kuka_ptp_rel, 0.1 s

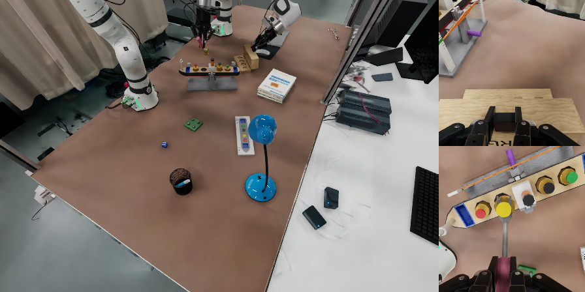R joints 52 -20 3 -135 -11 102 -41, 253 -239 297, 3 -29 -96, 98 18 -2, 18. L joints 20 40 -47 -110 -18 114 126, 409 176 122, -61 -48 -63, -63 78 1, 27. Camera 856 -1152 849, -28 52 -81, 88 47 -1

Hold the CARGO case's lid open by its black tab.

R: PTP_REL {A1 -0.59, A2 0.20, A3 0.30, A4 -1.54, A5 -0.16, A6 1.85, A7 -0.44}
R: GRIP(0.0)
L: GRIP(0.0)
